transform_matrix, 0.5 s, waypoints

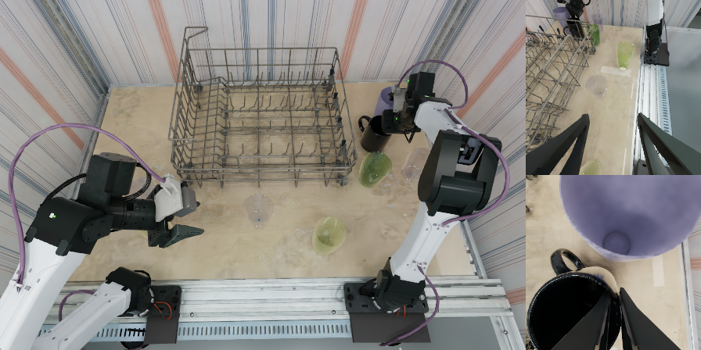R 485 -402 85, 49 -7 -87, -4 -100 5, 12. L 126 134 250, 17 -77 -62, -98 -22 1, 57. Camera -113 -6 845, 49 0 -87, -1 -100 -1
right matrix: 0.870 -0.044 0.492 0.485 -0.012 -0.998 -0.067 -0.402 0.494 0.052 -0.868 0.085; gripper: 0.012
left matrix: 0.140 -0.975 0.170 0.126 -0.600 -0.220 -0.769 0.134 0.788 0.006 -0.616 0.250; gripper: 0.057

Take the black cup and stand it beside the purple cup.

right matrix: 0.878 -0.043 0.477 0.482 -0.012 -0.998 -0.067 -0.401 0.479 0.053 -0.876 0.078; gripper: 0.050
left matrix: 0.140 -0.976 0.169 0.126 -0.600 -0.220 -0.769 0.134 0.788 0.006 -0.616 0.250; gripper: 0.058
